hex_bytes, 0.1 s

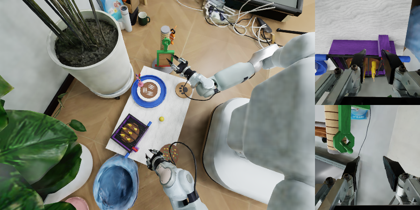R 75 698 519, -67 5 74, -73 10 -67, 36. L -51 744 -42, -40 87 28, -57 0 -82, 24. Camera 1068, 0 96 29, 100 0 0

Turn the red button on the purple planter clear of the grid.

7F78847C172A8117A9A477B383D7FE800800800C37
